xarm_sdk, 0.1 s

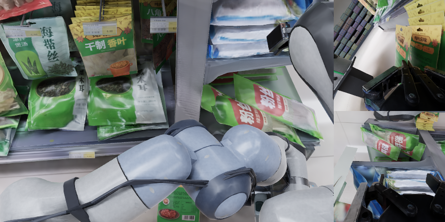R 289 -252 667, 47 -3 -88, -3 100 -4, 88. L 250 -86 118, 21 95 -21, 59 -30 -75, 4. Camera -212 59 1130, 62 -6 -78, -10 -100 0
right.set_servo_cartesian([289.1, -251.6, 666.9, -177.2, 27.6, -177.2])
right.set_gripper_position(850)
left.set_servo_cartesian([249.7, -85.6, 117.6, -105.5, -38.6, -2.8])
left.set_gripper_position(39)

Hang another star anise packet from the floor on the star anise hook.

right.set_servo_cartesian([289.1, -251.5, 666.9, -177.2, 27.6, -177.2])
left.set_servo_cartesian([244.1, -77.5, 134.6, -105.0, -38.1, -2.1])
left.set_gripper_position(0)
